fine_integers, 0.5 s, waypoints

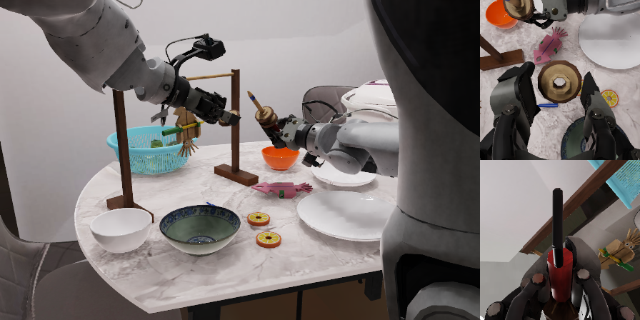R 490 -128 165, 100 5 -1, -4 74 -67, 7. L 411 65 236, -9 -88 -47, -99 14 -6, 45. Camera -193 560 407, 71 -63 -32, -66 -75 0
48962,-12803,16512,-6182,14798,-5388,734,41067,6534,23602,14087,-16826,9200,4484

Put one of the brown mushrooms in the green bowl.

48960,-12798,16540,-6172,14800,-5393,0,38111,10278,17994,13899,-19043,7333,3372
